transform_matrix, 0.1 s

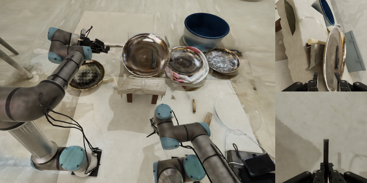R 202 -126 108, 2 -1 -100, -82 -57 -1, 10. L 619 220 379, 17 -88 -45, -26 -48 84, 34. Camera -99 -19 1018, 55 3 -84, 7 -100 1
right matrix: 0.571 -0.821 0.018 0.202 -0.821 -0.571 -0.007 -0.126 0.016 -0.011 -1.000 0.108; gripper: 0.010
left matrix: 0.952 -0.256 0.170 0.619 0.028 -0.481 -0.876 0.220 0.306 0.839 -0.451 0.379; gripper: 0.034

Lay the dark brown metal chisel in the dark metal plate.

right matrix: 0.695 -0.715 0.073 0.240 -0.716 -0.698 -0.020 -0.111 0.065 -0.038 -0.997 0.214; gripper: 0.000
